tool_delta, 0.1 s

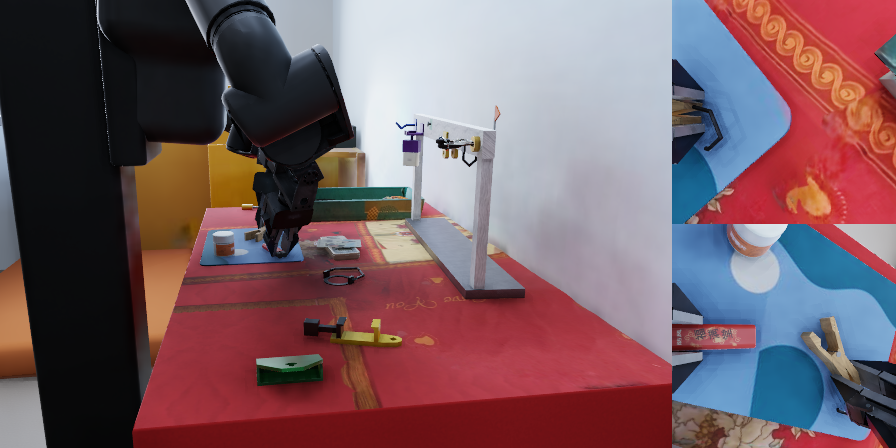R -113 311 1067, -24 87 44, 88 0 48, 21. L -153 314 1234, -13 97 -23, 86 0 -51, 19. Camera 334, 0 24 97, 100 0 0

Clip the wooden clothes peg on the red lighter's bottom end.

R500498501500500499479 L500500500500500500494
